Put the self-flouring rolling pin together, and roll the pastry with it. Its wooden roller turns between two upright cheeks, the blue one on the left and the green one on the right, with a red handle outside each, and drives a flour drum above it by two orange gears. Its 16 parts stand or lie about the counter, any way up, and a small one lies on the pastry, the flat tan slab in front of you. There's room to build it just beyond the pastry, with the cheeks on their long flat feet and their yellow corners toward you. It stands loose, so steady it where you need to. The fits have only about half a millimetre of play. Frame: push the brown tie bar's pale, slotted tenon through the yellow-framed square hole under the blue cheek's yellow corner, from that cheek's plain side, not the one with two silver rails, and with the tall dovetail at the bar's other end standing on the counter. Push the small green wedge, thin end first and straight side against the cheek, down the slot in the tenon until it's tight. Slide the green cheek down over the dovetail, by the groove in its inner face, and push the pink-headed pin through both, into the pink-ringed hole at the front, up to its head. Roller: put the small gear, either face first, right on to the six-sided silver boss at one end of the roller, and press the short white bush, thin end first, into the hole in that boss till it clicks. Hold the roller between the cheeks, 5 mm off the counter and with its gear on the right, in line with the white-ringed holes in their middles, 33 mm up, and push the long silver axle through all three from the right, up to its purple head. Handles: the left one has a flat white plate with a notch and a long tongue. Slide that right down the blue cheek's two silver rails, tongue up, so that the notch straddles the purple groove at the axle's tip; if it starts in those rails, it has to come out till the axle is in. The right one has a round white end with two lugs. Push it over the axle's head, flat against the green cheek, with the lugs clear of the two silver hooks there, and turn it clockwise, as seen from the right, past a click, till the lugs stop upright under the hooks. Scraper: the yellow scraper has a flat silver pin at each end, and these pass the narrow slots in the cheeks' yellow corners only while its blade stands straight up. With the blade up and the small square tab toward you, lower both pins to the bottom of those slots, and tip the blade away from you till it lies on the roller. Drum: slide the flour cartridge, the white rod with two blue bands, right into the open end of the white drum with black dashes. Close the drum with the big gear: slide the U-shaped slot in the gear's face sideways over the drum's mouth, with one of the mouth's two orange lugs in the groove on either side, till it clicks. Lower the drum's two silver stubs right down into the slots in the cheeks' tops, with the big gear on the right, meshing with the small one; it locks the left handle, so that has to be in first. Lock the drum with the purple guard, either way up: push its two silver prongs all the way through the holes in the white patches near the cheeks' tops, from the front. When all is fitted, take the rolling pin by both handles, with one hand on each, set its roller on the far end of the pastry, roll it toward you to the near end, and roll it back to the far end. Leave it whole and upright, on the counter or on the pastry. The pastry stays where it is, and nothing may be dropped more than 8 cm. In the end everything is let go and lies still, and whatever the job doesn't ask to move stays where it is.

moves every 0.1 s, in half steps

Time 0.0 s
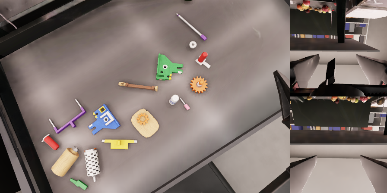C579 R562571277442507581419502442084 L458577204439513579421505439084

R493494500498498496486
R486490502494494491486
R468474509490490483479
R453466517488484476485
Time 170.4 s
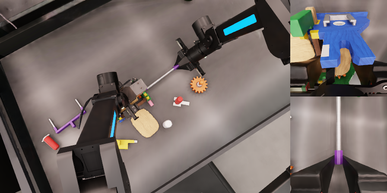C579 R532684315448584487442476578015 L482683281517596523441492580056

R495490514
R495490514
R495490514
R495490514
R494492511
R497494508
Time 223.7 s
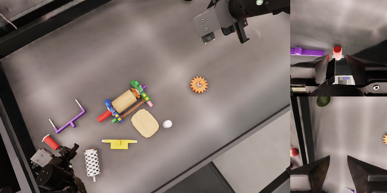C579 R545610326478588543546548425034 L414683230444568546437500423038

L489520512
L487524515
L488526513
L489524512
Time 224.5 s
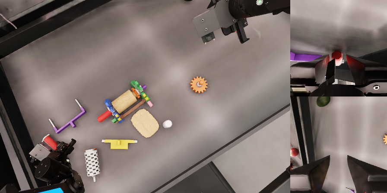C579 R545610326478588543546548425034 L409688234443568546437500422038

L503504500
L503504500
L504504501
L504504501
L504502501
hold
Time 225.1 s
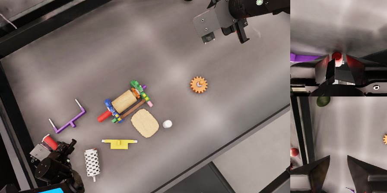C579 R545610326478588543546548425034 L410689234444569546437500423038

hold
hold
L500500500500502500462
L500500500500502500462
L500500500500500500478
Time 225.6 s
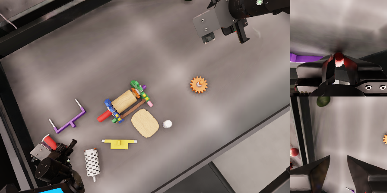C579 R545610326478588543546548425034 L410689234444569547436500423022

L498500499500500500478
L498500499500500500478
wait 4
R480510493494506508500 L499492502
R462522487488510513500 L499482502
R429544472473524527500 L503464500
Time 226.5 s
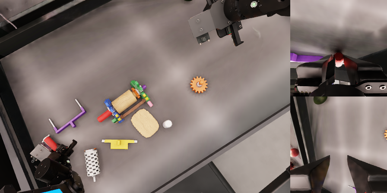C579 R541613325475589539540546421034 L411687233445570546436500423022

R407558461459536535500 L502448501
R394572444447546538505 L511438496
R391578432441552536505 L521436488503498502490
R398580422436556530500 L538440489506498499490
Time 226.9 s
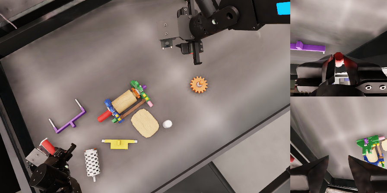C579 R521627314465592519507523403038 L415677230446570546436500423022

R403580416432556525500 L551444495511500496490
R410580409431558516500 L573454519519502484490
R416580401428558509500 L590462539527502473490
R424580394429560502500 L613470559533502462490
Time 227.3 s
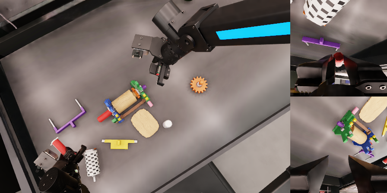C579 R505642296459591493472480406038 L430670233456572554436517425022

R434580391426560495500 L625474563534500453490
R444578387427558488500 L633476556529500447490
R452576383427558481500 L634474547527498443490
R463570385433554476500 L638474532520498440490
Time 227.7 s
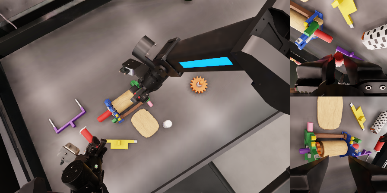C579 R494657275459585468440448439038 L457667242481573566447549431022

R472566393437550471500 L641472525515498439490
R483548423453538476500 L635474515510498440490
R493534445467526481500 L632476510506498442490
R497518473484514488500 L601492518502496454490
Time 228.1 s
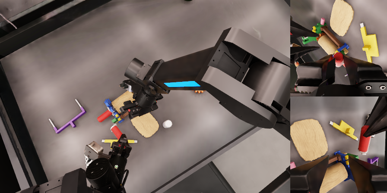C579 R491665261462580454422445469038 L482664244509572568468567433022

R503510490494506495500 L576506529501496466490
R504506498 L543528536499496482490
R504506498 L524542538499498492490
R504506498 L512536531
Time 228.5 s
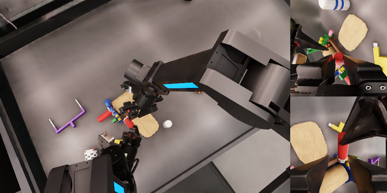C579 R491665260462580453421445471038 L490669251517570569477571433022

R504506498 L507526520
R504506498 L504514508
R503504500 L502506501
hold
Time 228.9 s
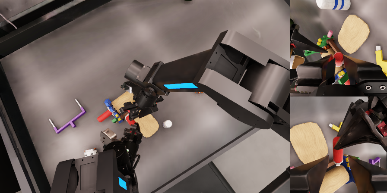C579 R491666260462580453421446471038 L491671253517570569477571433022

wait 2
R498506499501500498500
R494512498502502497500
R489520492
R483526485
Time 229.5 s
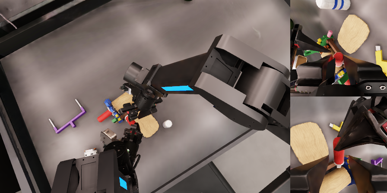C579 R490669259463580453420447471038 L491671253516571569477571433022

R485526487
R486522489
R489514494
R492508497
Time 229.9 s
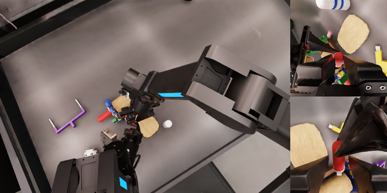C579 R488672257463580453420447472038 L491671253516571569477571433022

R496504499
R496502499
hold
hold
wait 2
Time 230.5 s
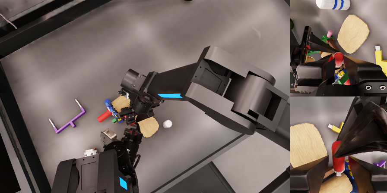C579 R488673256463581454420447472038 L491671253516571569477571433022

R499500502503500500462
R499500502502500501462
R500500500500500500477
R500500500500500500478
R500500500500500500478
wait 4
L500500500500500500532
